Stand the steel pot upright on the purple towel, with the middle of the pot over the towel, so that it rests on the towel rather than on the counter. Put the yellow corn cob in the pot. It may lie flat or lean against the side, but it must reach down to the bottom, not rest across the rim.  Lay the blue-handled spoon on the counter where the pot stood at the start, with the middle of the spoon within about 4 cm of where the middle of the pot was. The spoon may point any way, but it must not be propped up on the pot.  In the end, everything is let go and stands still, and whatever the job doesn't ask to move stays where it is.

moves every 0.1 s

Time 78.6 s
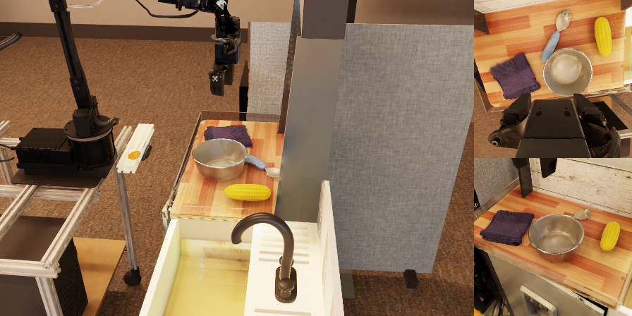C532 R492600476500600498525502597056

R499507490502499500484
R497515480504497499484
R495523469506497499492
R494528461507497499500
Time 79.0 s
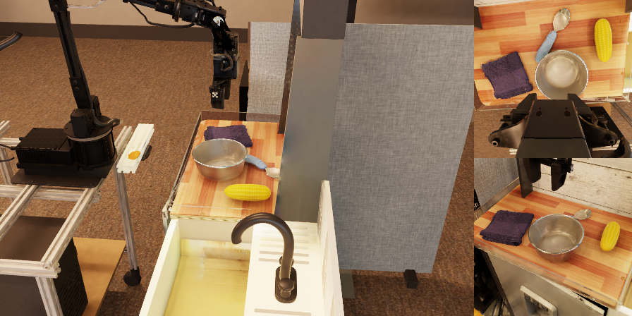C532 R491606468501600504517495598041

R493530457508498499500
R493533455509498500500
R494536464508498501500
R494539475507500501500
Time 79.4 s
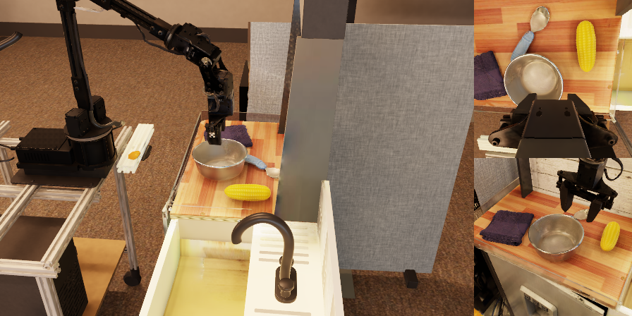C532 R490617453504599515510484598041

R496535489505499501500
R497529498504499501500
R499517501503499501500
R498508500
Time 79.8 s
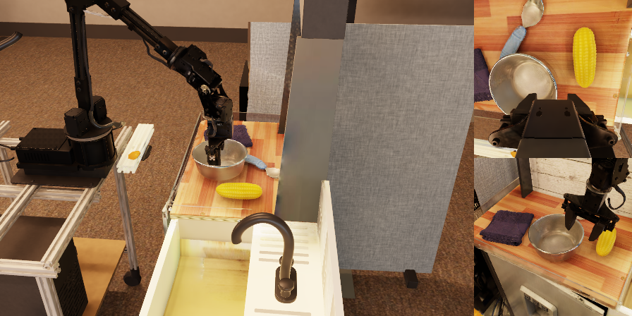C532 R489626452502598520508480598041

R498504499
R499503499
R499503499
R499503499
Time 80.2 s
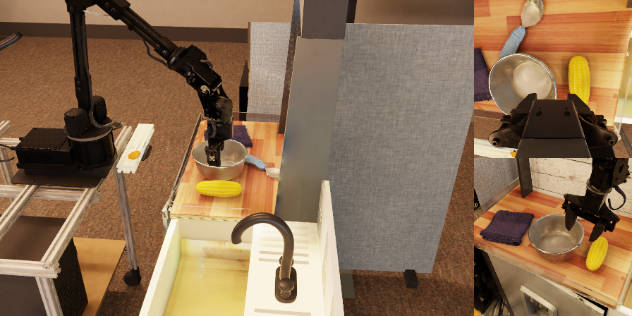C532 R489626452502598520508480598041

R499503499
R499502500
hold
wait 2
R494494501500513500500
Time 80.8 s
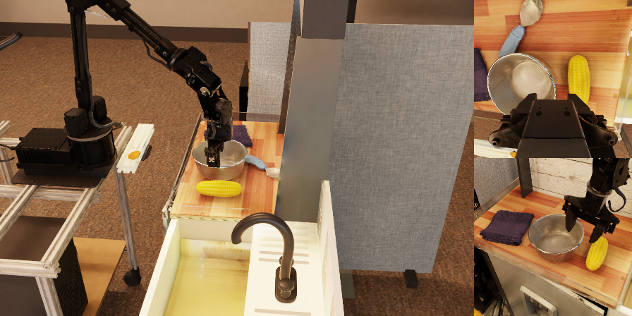C532 R488627452502598521512479597041

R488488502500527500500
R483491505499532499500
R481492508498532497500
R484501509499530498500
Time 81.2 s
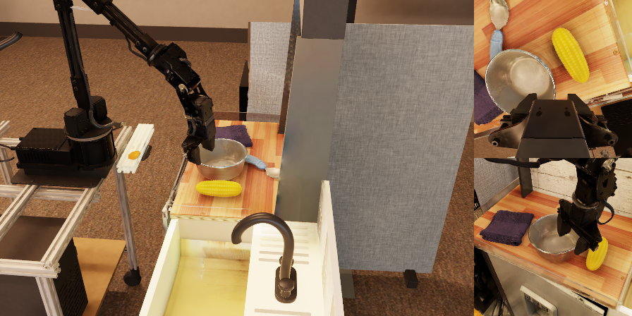C532 R481626455509598518555480581041

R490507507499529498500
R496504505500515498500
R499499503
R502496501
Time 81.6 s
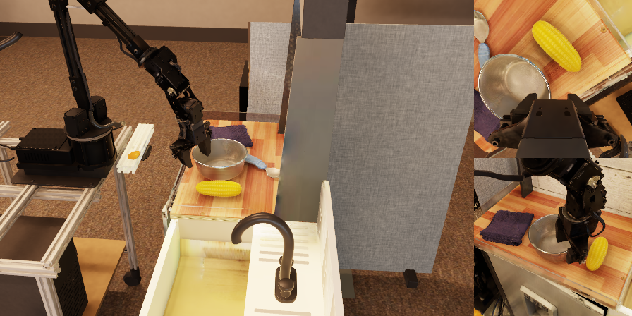C532 R479629455513598516570480568041

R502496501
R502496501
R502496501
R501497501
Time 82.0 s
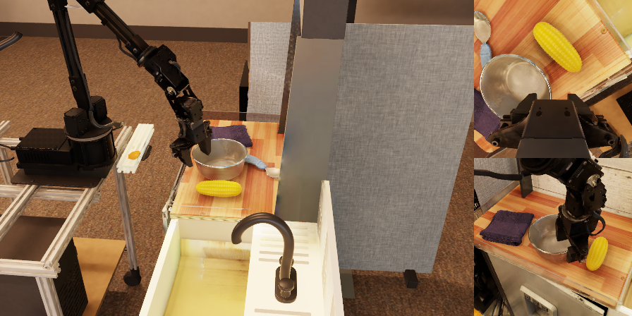C532 R479628455514598516570479568041

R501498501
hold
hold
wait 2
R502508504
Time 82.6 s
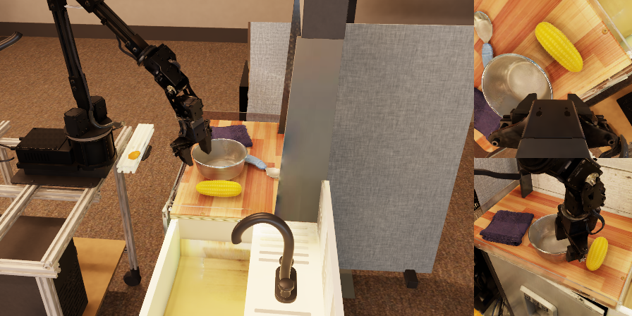C532 R480628456515598515569479569041

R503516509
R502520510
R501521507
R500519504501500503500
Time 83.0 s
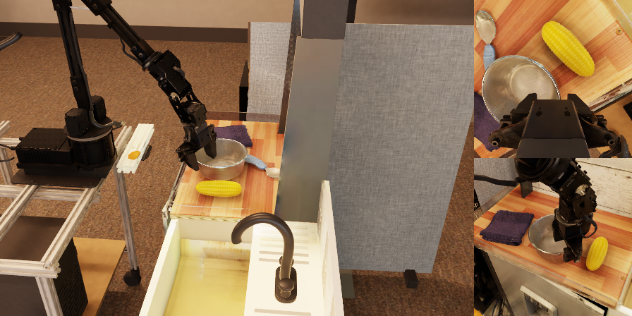C532 R482633458518597514569477569041

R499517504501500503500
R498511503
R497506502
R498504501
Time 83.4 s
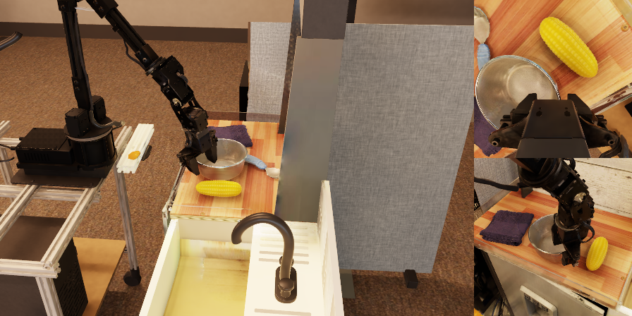C532 R482636459517597515570478568041

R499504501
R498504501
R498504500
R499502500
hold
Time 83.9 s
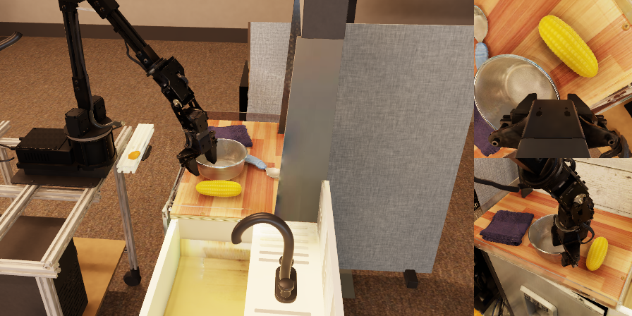C532 R482636459516598515570478568041

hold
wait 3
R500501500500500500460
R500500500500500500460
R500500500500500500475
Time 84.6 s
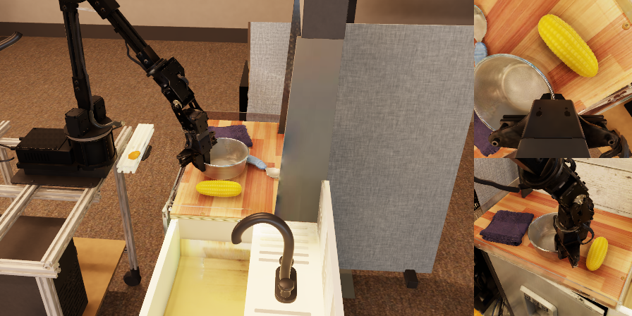C532 R481636459516598515570478568005

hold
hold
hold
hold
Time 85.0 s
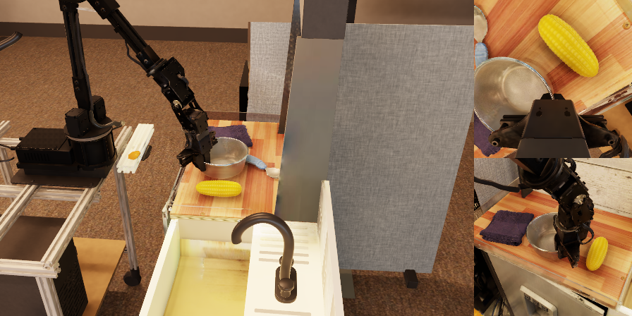C532 R482636459516598515570478568005

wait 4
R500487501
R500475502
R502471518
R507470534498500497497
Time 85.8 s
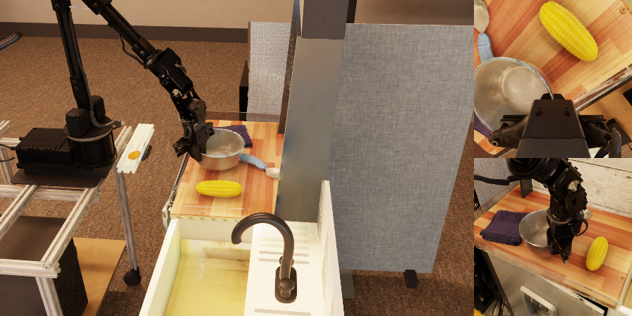C532 R479631464511598516573481566005

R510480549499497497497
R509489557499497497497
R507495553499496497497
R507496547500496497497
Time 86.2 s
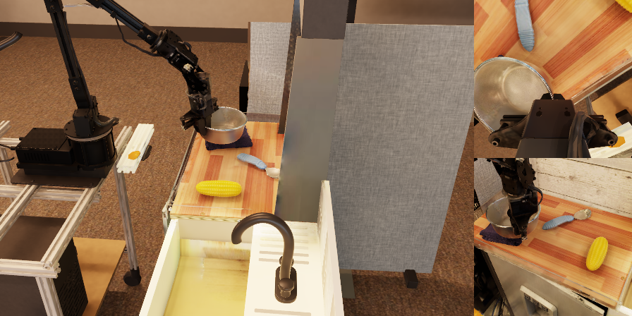C532 R481628484512598515572481567005

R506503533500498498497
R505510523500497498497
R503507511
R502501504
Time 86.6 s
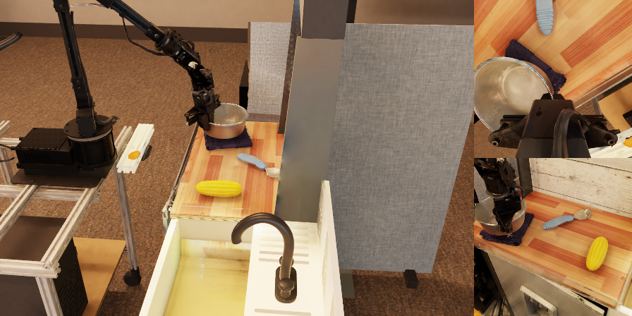C532 R482630491512598515570481569005

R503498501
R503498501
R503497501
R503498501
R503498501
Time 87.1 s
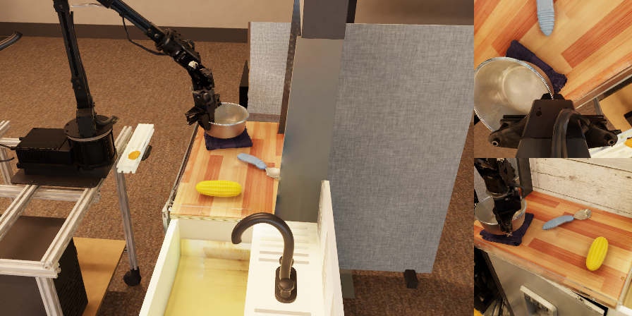C532 R482630492513598515570480568004

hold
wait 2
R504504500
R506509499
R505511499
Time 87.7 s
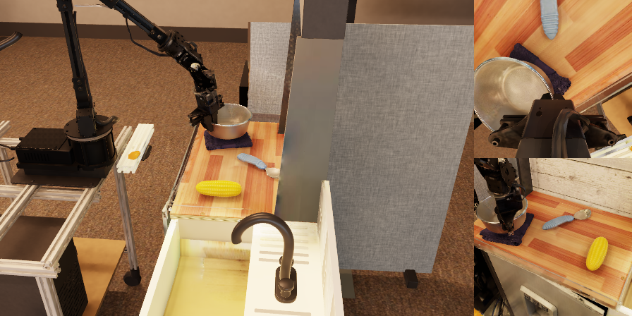C532 R484632492514598515570479568004

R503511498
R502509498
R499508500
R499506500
